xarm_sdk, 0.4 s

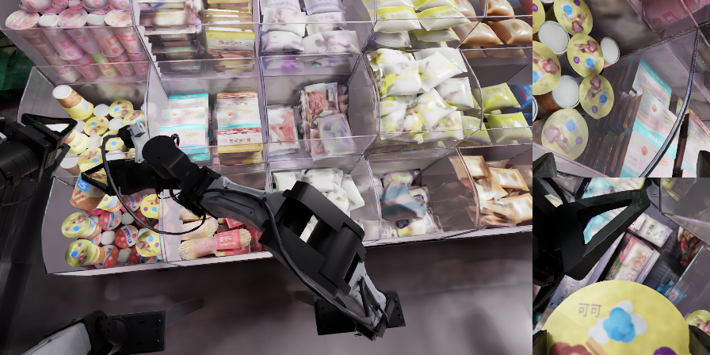R 316 267 232, 14 99 -10, 53 -16 -83, 66. L 387 332 268, 80 -24 -55, 31 -61 72, 70. Camera 83 -38 705, 39 -7 -92, -8 -100 4
right.set_servo_cartesian([316.1, 267.5, 231.9, -96.7, -32.9, -4.5])
right.set_gripper_position(569)
left.set_servo_cartesian([386.9, 332.0, 268.1, 127.0, -24.9, 56.1])
left.set_gripper_position(602)

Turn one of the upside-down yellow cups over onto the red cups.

right.set_servo_cartesian([284.6, 319.0, 208.0, -115.6, -50.3, 8.8])
right.set_gripper_position(450)
left.set_servo_cartesian([430.5, 377.8, 252.6, 150.6, -34.3, 49.0])
